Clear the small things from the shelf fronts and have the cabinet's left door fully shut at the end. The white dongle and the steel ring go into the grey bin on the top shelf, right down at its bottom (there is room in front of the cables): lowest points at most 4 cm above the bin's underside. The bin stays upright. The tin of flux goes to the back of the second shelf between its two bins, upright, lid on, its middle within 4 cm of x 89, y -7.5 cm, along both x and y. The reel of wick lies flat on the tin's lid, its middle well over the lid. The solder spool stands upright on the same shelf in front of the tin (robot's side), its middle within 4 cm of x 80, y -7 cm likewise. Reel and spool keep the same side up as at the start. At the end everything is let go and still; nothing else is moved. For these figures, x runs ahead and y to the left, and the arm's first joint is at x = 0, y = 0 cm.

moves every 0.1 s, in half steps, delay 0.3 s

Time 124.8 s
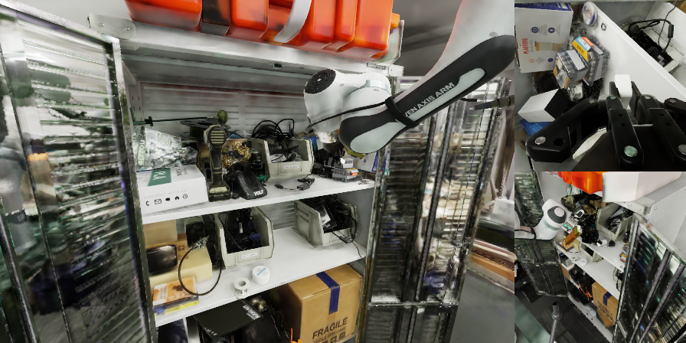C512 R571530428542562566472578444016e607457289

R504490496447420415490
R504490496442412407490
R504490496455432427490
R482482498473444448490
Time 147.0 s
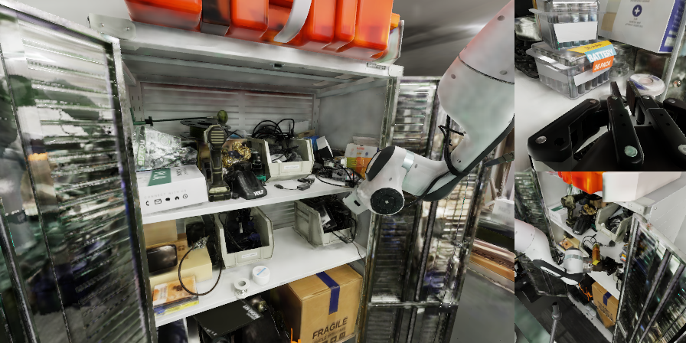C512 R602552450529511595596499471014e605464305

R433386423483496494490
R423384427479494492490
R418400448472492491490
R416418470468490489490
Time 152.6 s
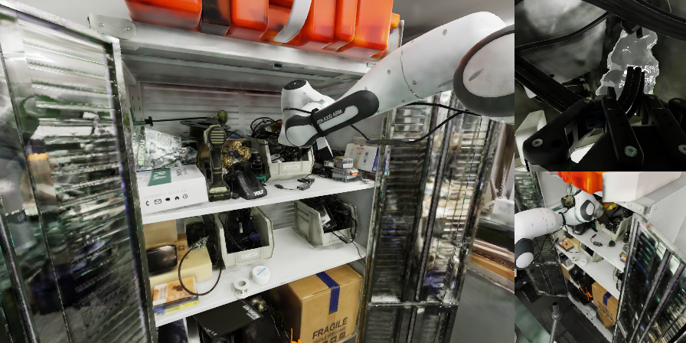C512 R539537467514579560595472515023e592484325

R502500496
R502500496
R502500496
hold
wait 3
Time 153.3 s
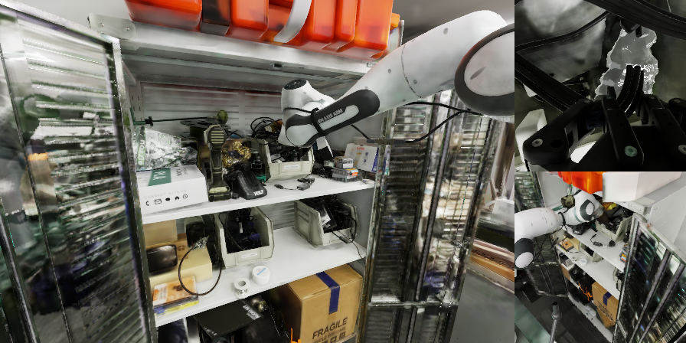C512 R540537466514579560595472515023e592484325

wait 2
R499488499504502502500
R499476496508502500500
R496458484520504501500
R492444474531506501500
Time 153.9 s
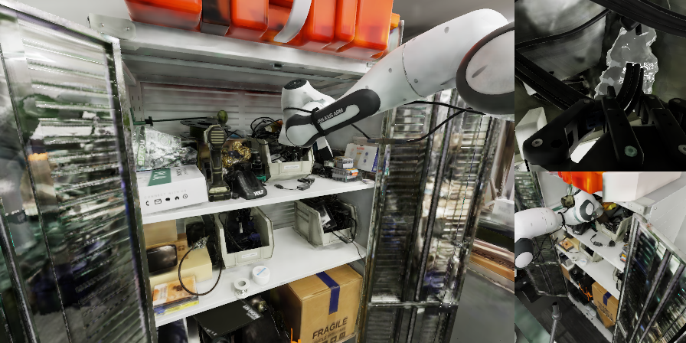C512 R540537466514579560595472515023e593483324

R497442456534506501500
R509448439532506502500
R532466426524506502500
R553482419517508503500
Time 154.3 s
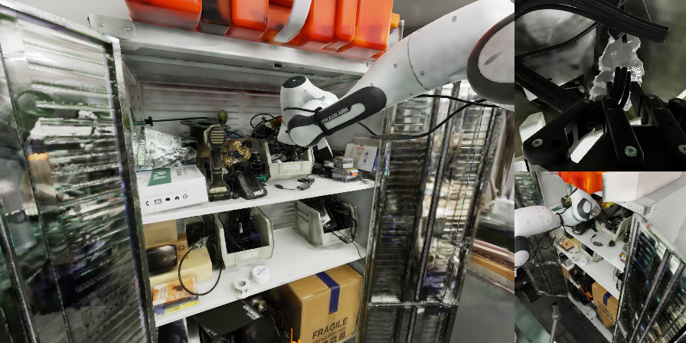C512 R539530465517571569595470507023e594478320

R560492421510506504500
R571502430514512506532
R578510437520516509532
R559512452517514509529
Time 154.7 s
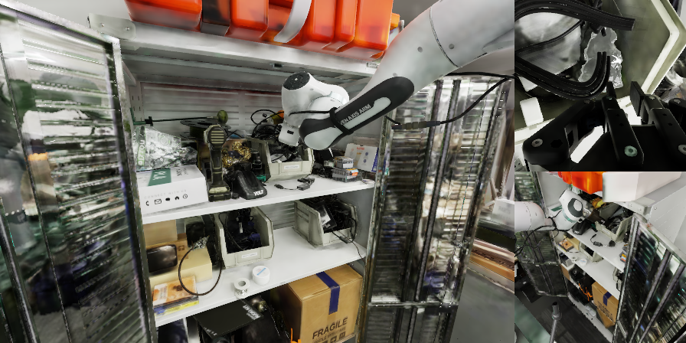C512 R545526455521563575595469499023e596469310

R560518459518518510520
R565518463522522512511
R550512474521518510500
R559514472522522509500
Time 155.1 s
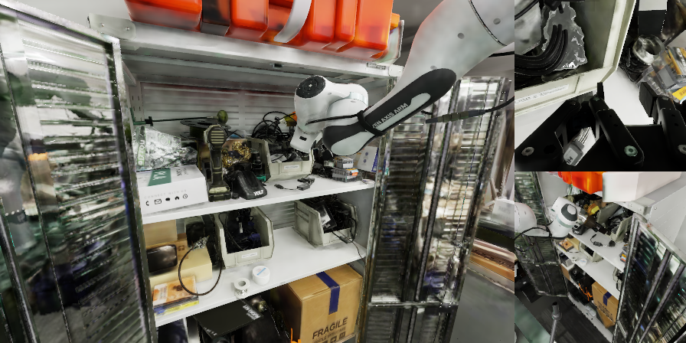C512 R556528448527557578595472488052e601463302

R566512471525526509500
R554506476521522508500
R560508476521524508500
R567508475524528508500
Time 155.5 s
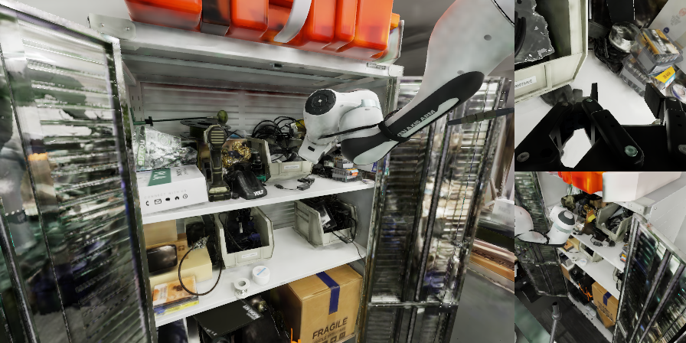C512 R566531444534549580594478474054e603461298

R554504482521524508500
R558512486521522508500
R567518492520520506500
R560516496518518505500
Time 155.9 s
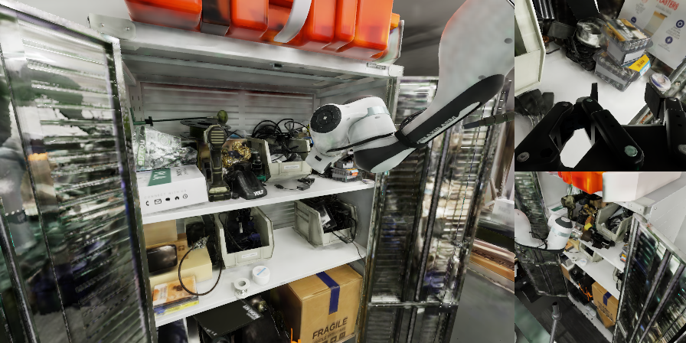C512 R576534440543542580590485459054e605460295

R565524504515516505500
R563528512514514503500
R565530519513512505500
R546524520510508502500
